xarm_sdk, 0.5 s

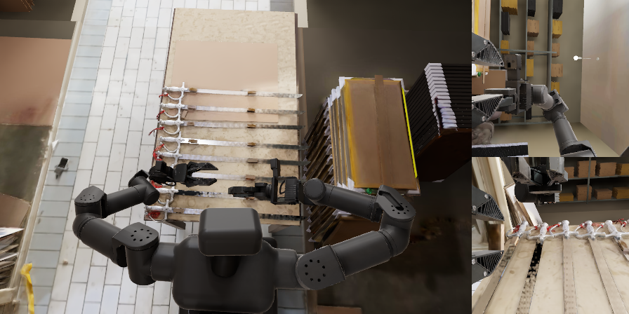R 263 -2 161, 0 87 -48, -2 -48 -87, 40. L 312 77 245, 0 -95 31, -100 0 0, 40. Camera 39 -21 1313, 31 2 -95, 8 -100 1
right.set_servo_cartesian([262.7, -1.5, 161.5, -119.0, 0.8, -0.6])
right.set_gripper_position(313)
left.set_servo_cartesian([311.7, 77.3, 245.1, 0.1, -72.0, 89.8])
left.set_gripper_position(312)

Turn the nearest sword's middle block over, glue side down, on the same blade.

right.set_servo_cartesian([298.5, 11.1, 206.4, -96.8, 0.3, -0.3])
right.set_gripper_position(228)
left.set_servo_cartesian([311.7, 77.3, 245.1, 0.2, -72.0, 89.8])
